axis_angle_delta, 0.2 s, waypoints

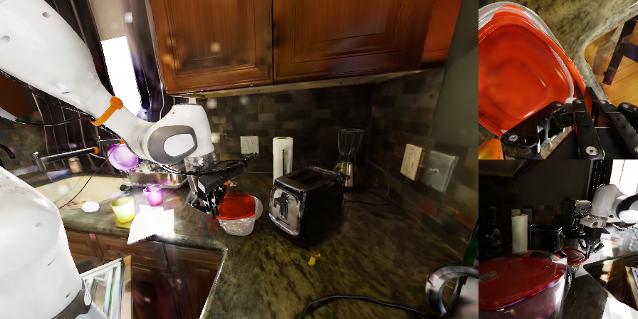R 382 40 101, 11 2 -99, -97 -21 -11, 10. Camera 222 -421 426, 48 83 -29, 85 -52 -7

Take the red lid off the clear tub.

position: -1.6 -2.6 4.2; rotation: -0.06 0.16 -0.99 1.8; gripper: 0.0
